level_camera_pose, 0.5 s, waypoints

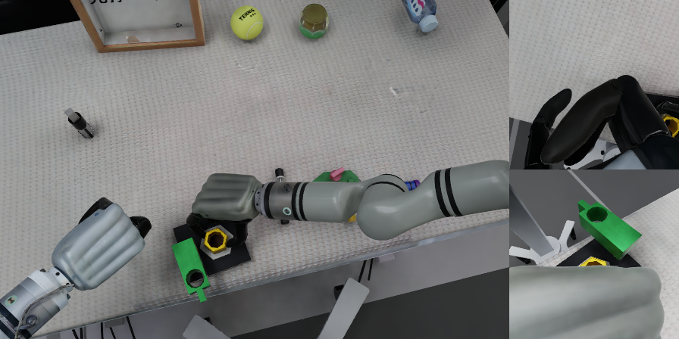R -62 734 124, -22 70 -68, -94 2 33, 37, tips -18 94 114, -33 125 135, -29 87 77, -41 86 60, -60 81 54. L -213 650 123, -13 96 23, 88 0 48, 50, tips 20 88 120, 42 128 141, 36 84 80, 49 85 63, 64 81 53. Camera 770, 0 95 32, 100 0 0
R484684281478570432406502533037t500500500i500500500m500500500r500500500l500500500 L447662281487596523588500548050t500500500i500500500m500500500r500500500l500500500

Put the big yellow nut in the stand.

R484685281478570432406502533035 L447662281487596523588500548057t500500499i500499500
